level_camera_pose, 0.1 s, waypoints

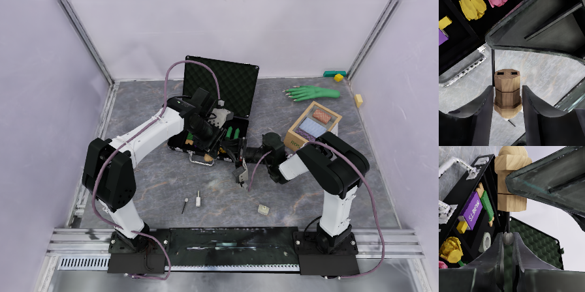R -9 753 427, -98 12 14, -9 -98 19, 10. L -46 737 396, 44 90 7, 68 -28 -68, 30. Camera 859, -2 87 50, 100 3 0
R498688357402512514491402519010 L489684349544590507568472432030

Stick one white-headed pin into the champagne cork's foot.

R495687353401510510492402517000 L488684350544589509568473432000
